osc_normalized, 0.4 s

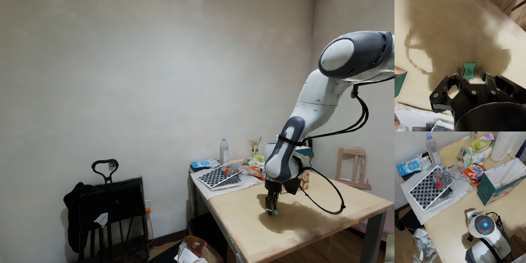R 462 -179 12, 0 1 -100, -18 98 1, 58. Camera 168 479 520, 80 -58 -15, -59 -81 -4

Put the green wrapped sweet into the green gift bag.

[-0.001, -0.002, 0.001, 0.000, 0.000, 0.000, -0.31]
